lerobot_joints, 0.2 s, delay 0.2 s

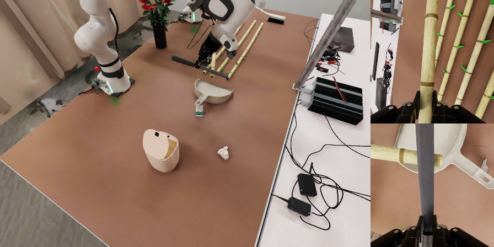R joints 11 19 6 -99 -2 88 -16, 475 -385 227, -46 -15 -88, 52 -85 -13, 17. L joints -35 1 -31 -132 61 127 -32, 368 98 237, 70 13 -70, -67 -23 -71, 21. Camera 817 -1084 770, -32 52 -79, 87 49 -3
{"right_j1.pos": 11.4, "right_j2.pos": 18.8, "right_j3.pos": 5.6, "right_j4.pos": -99.3, "right_j5.pos": -1.8, "right_j6.pos": 88.0, "right_j7.pos": -15.6, "right_grip.pos": 19, "left_j1.pos": -34.9, "left_j2.pos": 1.3, "left_j3.pos": -30.7, "left_j4.pos": -131.9, "left_j5.pos": 61.4, "left_j6.pos": 127.0, "left_j7.pos": -32.2, "left_grip.pos": 23}

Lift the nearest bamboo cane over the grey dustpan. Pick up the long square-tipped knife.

{"right_j1.pos": 8.1, "right_j2.pos": 19.1, "right_j3.pos": 3.1, "right_j4.pos": -100.9, "right_j5.pos": -6.2, "right_j6.pos": 91.2, "right_j7.pos": -23.0, "right_grip.pos": 0, "left_j1.pos": -34.9, "left_j2.pos": 1.3, "left_j3.pos": -30.7, "left_j4.pos": -131.9, "left_j5.pos": 61.4, "left_j6.pos": 127.0, "left_j7.pos": -32.4, "left_grip.pos": 0}
